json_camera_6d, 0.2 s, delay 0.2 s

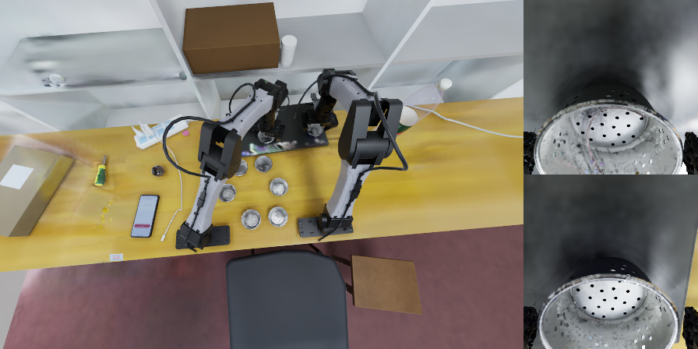R 233 -199 747, 2 34 94, 100 -5 0, 93. L 19 -163 742, 0 33 94, 97 23 -8, 94. Camera 700, -2 -32 -95
{"right": {"position": [0.233, -0.199, 0.747], "rotation": [-0.051, -0.939, 0.341, 0.999, -0.053, 0.003], "gripper": 0.093}, "left": {"position": [0.019, -0.163, 0.742], "rotation": [0.246, -0.914, 0.322, 0.969, 0.233, -0.080], "gripper": 0.094}}

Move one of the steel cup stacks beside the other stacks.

{"right": {"position": [0.223, -0.203, 0.709], "rotation": [-0.070, -0.941, 0.331, 0.997, -0.071, 0.009], "gripper": 0.094}, "left": {"position": [0.014, -0.172, 0.698], "rotation": [0.242, -0.925, 0.293, 0.970, 0.226, -0.088], "gripper": 0.094}}
